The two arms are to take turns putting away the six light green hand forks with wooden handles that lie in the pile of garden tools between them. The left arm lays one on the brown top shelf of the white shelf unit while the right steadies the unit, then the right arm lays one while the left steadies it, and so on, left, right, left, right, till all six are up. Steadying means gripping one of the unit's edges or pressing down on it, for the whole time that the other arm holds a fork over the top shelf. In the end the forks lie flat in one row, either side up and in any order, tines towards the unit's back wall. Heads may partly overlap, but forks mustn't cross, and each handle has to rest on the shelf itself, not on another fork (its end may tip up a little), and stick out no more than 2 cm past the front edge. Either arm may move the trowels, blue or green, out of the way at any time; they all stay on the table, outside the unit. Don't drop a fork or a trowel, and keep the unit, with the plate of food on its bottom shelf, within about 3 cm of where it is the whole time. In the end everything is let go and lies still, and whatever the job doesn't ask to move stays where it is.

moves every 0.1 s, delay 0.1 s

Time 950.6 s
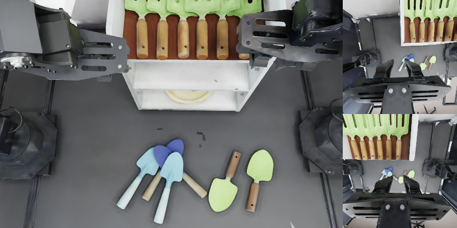C573 R536600299492597524599510496034 L465601298501594534600500496037

L498499498
L499499498
L498499498
hold
hold
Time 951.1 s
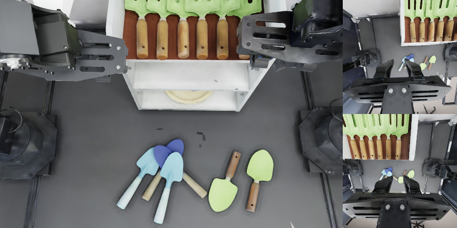C573 R536601299492597524599509496034 L464601298501594534600500497037

hold
hold
hold
hold
hold
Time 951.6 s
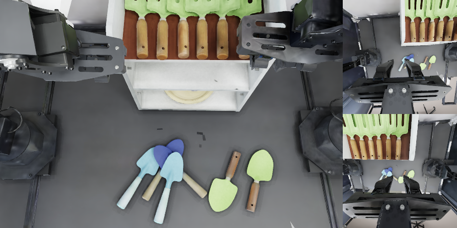C573 R536601299492597524599509496034 L464600298501594534600500497037

hold
hold
hold
hold
hold
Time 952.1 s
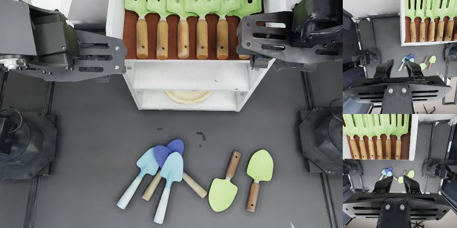C573 R536601299492597524600509496034 L464601298501594534600500497037

hold
hold
hold
hold
